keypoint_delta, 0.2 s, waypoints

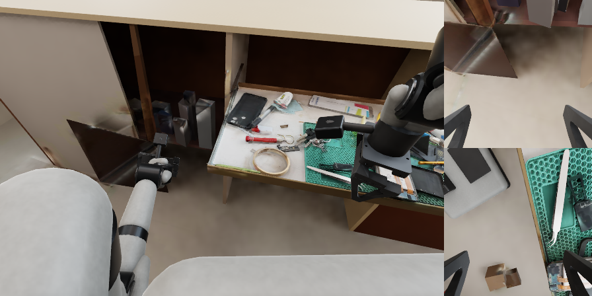R 265 334 252, -1 100 0, 47 0 88, 89. L -222 614 531, -14 65 75, 98 21 0, 89. Base. Camera 419, 1 71 70, 100 -1 0

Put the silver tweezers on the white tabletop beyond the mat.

R500500501499500500499500500 L500500501500500499500500499 B509501503
